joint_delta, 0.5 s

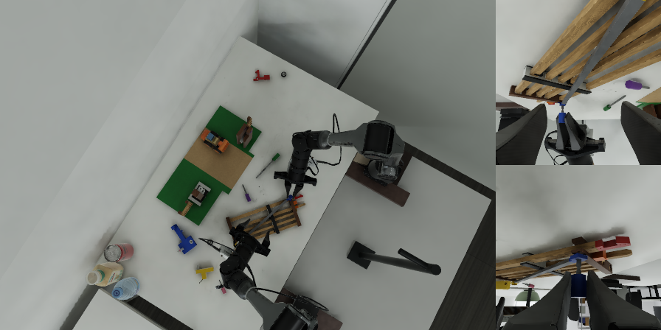R joints 18 107 -51 58 58 46, 227 -58 52, -25 67 -70, -94 -34 0, 13. L joints -8 101 -48 -61 55 -54, 269 102 70, -2 -70 -71, 100 -4 1, 69. Camera 291 131 1440, 8 -14 -99, -86 -50 0

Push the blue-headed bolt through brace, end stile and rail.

R503500506511496495487 L500500500500500500501
